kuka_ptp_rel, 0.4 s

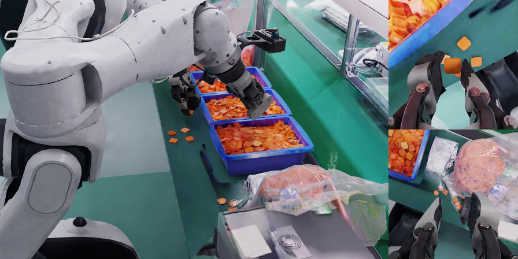R joints -15 3 27 -135 1 22 57, 380 -283 300, 54 21 -82, 36 -93 0, 36. L joints 43 -42 -15 -124 38 39 -68, 297 119 88, 25 -15 -96, -53 -85 0, 19. Camera 107 -1176 787, 14 85 -51, 99 -16 0

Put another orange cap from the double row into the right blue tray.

R: GRIP(37.3)
L: PTP_REL {A1 -1.33, A2 -3.91, A3 -1.00, A4 0.46, A5 1.88, A6 0.31, A7 -4.26}
L: GRIP(0.0)
